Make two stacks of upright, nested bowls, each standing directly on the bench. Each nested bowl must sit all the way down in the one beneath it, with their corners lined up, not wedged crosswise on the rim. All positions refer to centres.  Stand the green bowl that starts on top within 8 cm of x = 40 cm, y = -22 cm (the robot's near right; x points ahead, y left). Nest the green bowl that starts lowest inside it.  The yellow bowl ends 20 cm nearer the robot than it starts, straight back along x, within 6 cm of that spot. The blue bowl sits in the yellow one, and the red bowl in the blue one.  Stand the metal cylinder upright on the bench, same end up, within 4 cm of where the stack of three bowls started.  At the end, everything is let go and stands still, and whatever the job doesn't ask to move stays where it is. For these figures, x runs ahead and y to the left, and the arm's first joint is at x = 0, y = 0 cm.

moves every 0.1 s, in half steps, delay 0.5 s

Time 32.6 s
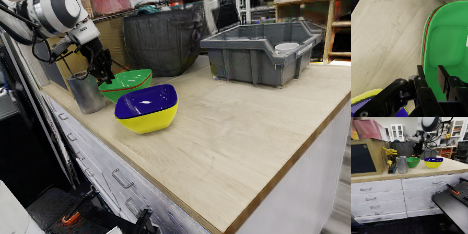C529 R426561445507596525523473594024e412444323

R501500506
R499500504
hold
hold
R498504499
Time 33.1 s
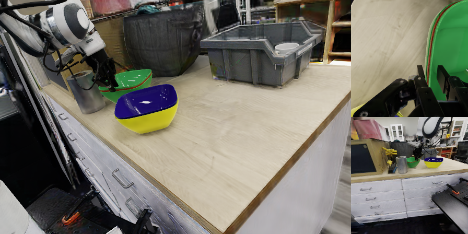C529 R426567446507596526524474593024e417446328

R498506496
R496504495
R496504495
R498500496
hold
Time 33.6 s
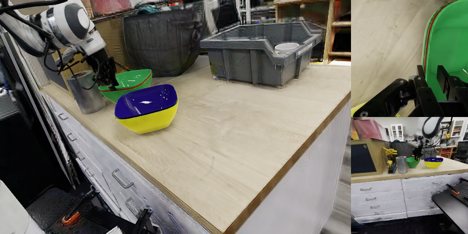C529 R427566447507596527524472593024e417446328

hold
hold
hold
hold
hold
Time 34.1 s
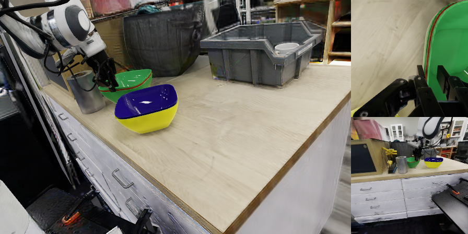C529 R426567447506596528524472593024e417446328

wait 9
R500500500500500500476
R498500499500500500476
R500500500500500500478
R500500500500500500488
hold
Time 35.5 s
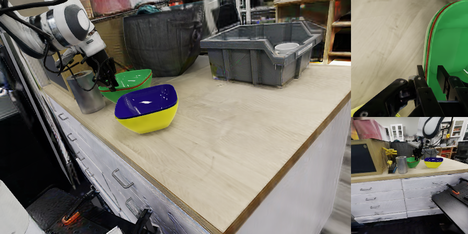C529 R426567446507596528523471593024e417446328

R499500502
R499484502
R500468500
R502432497
R507402490
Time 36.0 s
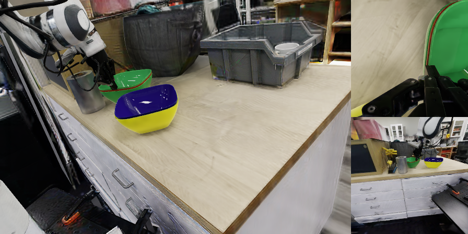C529 R426567446507596528523472593002e416445327

R510378483
R513366480497494498498
R509386482497494498498
R509410484498494499498
R503448492497494500498
R500474497496494502498
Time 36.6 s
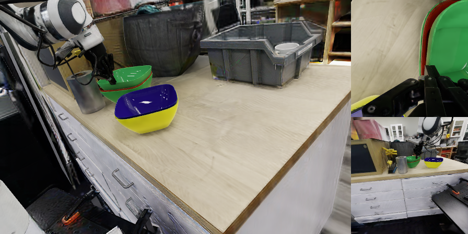C529 R427560446506596528526471592002e412444324

R498490503496494502498
R496496505498492503498
R497496508498492503498
R497496508498494503498
R498496506498494503498
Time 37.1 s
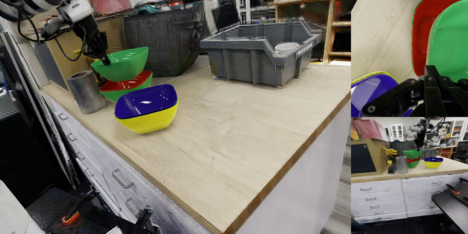C529 R429542442509595528526470592002e402442313

R497496508
R497500508
R498502506
R499504504
R500504503
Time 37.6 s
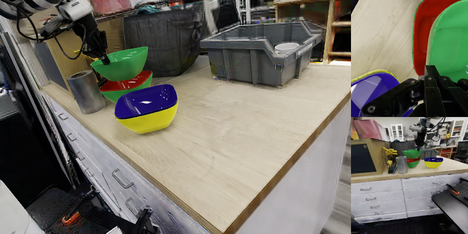C529 R429542442508596528524471592002e402442313

hold
hold
hold
hold
hold
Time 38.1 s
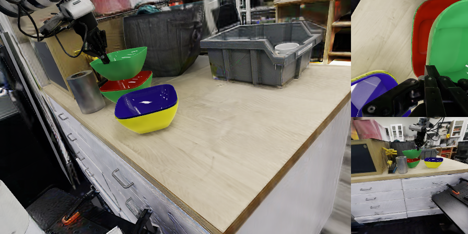C529 R429541443507596527523472593002e403442313

R512498484
R524498468
R550500433501496498498
R574500398
R596500362501492496498
R605500339501490496498
R609498327502486494498
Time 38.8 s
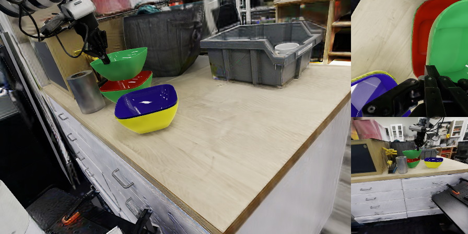C529 R430541443506596528523472593002e403442312

R606500324502486494498
R601500324504484495498
R598502328502484497498
R597504330502482497498
R596504334502482497498
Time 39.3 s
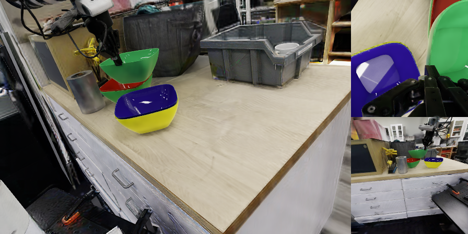C529 R445542427503596528519472594002e400442304

R600506335502482497498
R604506333501482496498
R606508334499482494498
R606508334498482496498
R605508339498482496498
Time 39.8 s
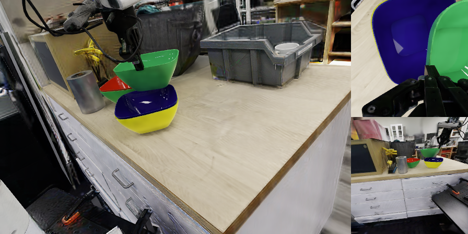C529 R469541395500596529507471595002e395444290

R608506341498484496498
R609528350497486498498
R607554356494486498498
R588600386493490500498
R570634413492494501498
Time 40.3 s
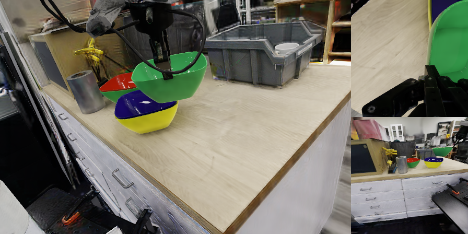C529 R490542366497595532496468595002e396445284

R547638450490496500498
R530628477493498500498
R515598496494498498498
R507572500
R503542500
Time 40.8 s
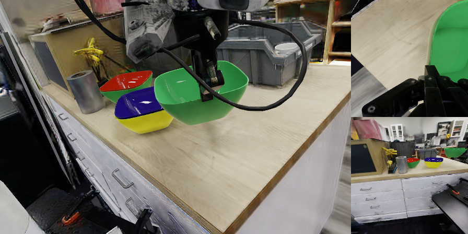C529 R507551341496594533489466593002e404444286

R502522497
R501510496
R500506497
R500506497
R498506499
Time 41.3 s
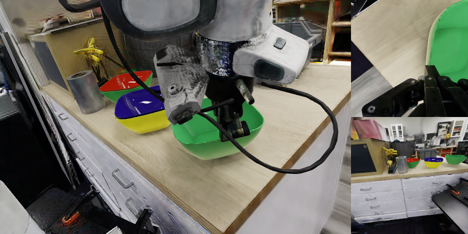C529 R510568339494595530487469594002e416442294

R497506498
R496504499
R494502501
R496498502
R496498502
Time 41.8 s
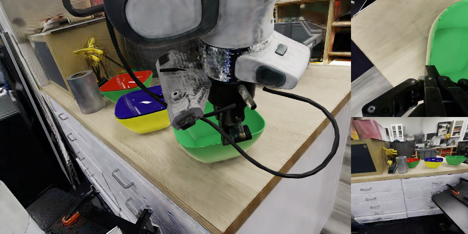C529 R511569338495595530487470594002e417442295

hold
hold
hold
hold
hold
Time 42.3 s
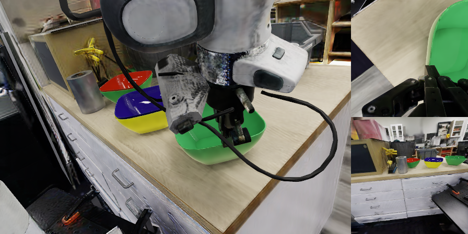C529 R511570338496595530487470594002e417442295

hold
R501500498500502500522
R501500498500502500522
R500482493500502500520
R501468488499502502511
R484438501499506502500
R464414511498508503500
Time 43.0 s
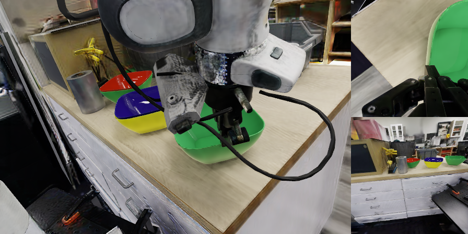C529 R510570338496595531487469594004e416442294

R433418553498512503500
R407432585496512502500
R384456608495514504500
R377476615493514502500
R378484616493516502500
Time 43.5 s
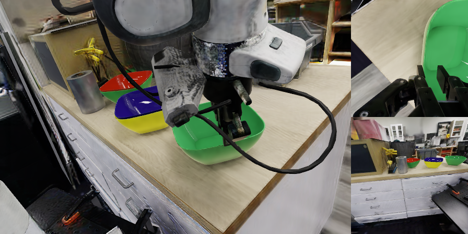C529 R510564340497595531488469594024e412443291

R384486618494518501500
R389486622497520500500
R391486626497520500500
R393486627497520500500
R393486627496520502500
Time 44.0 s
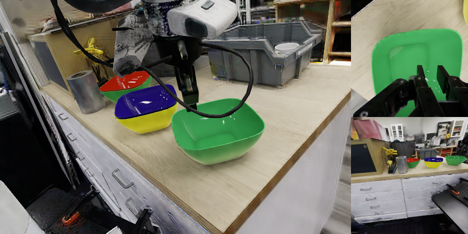C529 R494554358498595531494468595024e399444285

R393488630498522503500
R396486632498522503500
R397484638498520503500
R400486645496518505500
R398490651496518505500
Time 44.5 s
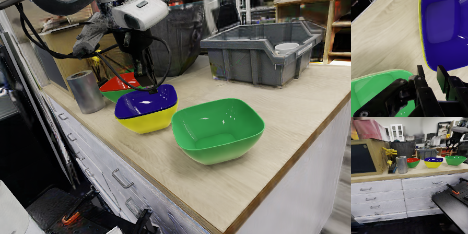C529 R472550383502595530502470595024e393445284

R398492654495518506500
R399494656495516506500
R400494658495514506500
R410496648495512506500
R422498639495512506500
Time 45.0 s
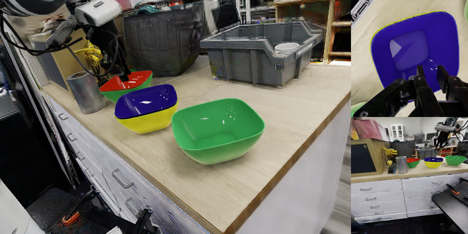C529 R452545405506595530512469594024e391445288

R444502613495510506500
R459506592495508506500
R480508560494506505500
R493508540494506505500
R500508523494504505500
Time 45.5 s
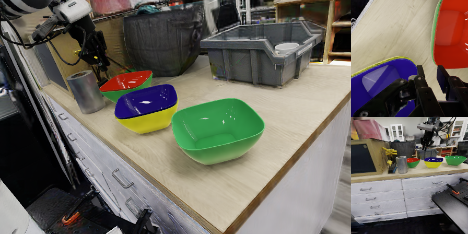C529 R431542430508595530519469593024e395443301

R502508514494504505500
R500508510493504502500
R498508509493504502500
R498506509493502502500
R500506507
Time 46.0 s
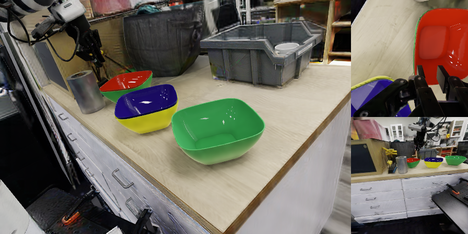C529 R424541442508595530522469592024e400442310

R501504506
hold
hold
hold
R498498496
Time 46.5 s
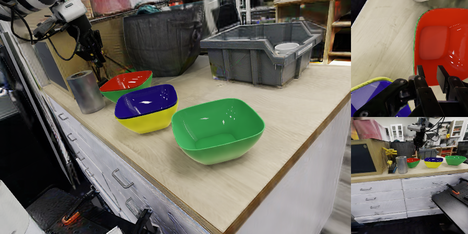C529 R424542443507596528523471593024e401442312

R500498497
R501498496
R501498496
R501498496
R501498496
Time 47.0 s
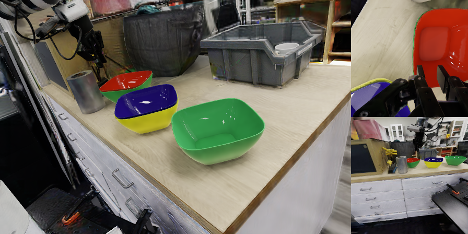C529 R424542444507596527523472593024e403442314

R501498496
R501498496
R501498496
R501500496
hold
hold
R500504497
R501502498
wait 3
R502514501
R503530502
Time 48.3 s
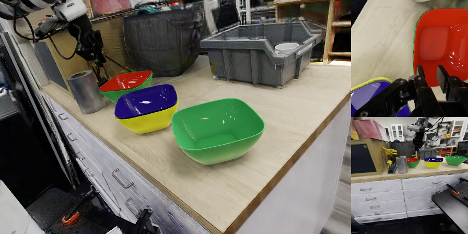C529 R424542443507596527523472593024e403442314

R506562505
R510590510
R510612520
R509622529
R504606535504498505500
R499588539505498506500
R495564536505498506500
R495546534504500505500
